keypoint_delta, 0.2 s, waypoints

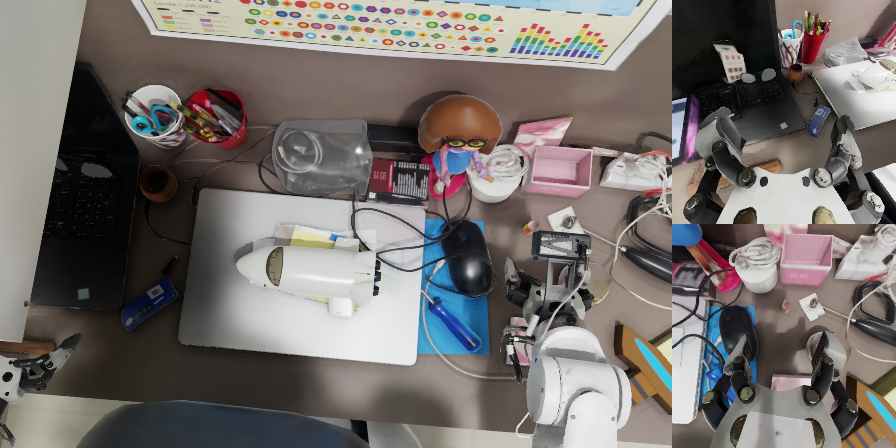R 301 943 166, 9 66 75, 100 -2 -10, 92. L -404 879 87, 32 26 91, 94 2 -33, 120. Camera 1029, 0 97 24, 100 0 0

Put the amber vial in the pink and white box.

R504499529505507492488510493
